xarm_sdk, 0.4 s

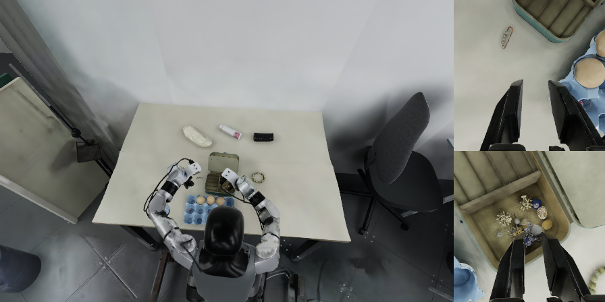R 384 -6 52, 41 37 -83, 83 -54 17, 16. L 355 188 94, 20 -27 -94, -82 -58 0, 26. Camera -145 -5 1119, 56 3 -83, 7 -100 1
right.set_servo_cartesian([384.1, -5.8, 52.1, 168.7, -31.9, 63.1])
right.set_gripper_position(162)
left.set_servo_cartesian([354.5, 188.1, 94.3, -179.9, -19.8, -54.7])
left.set_gripper_position(268)

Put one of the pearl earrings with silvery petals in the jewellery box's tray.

right.set_servo_cartesian([393.3, -5.1, 27.1, 167.3, -33.0, 63.8])
right.set_gripper_position(97)
left.set_servo_cartesian([354.7, 188.2, 94.3, -179.8, -19.8, -54.7])
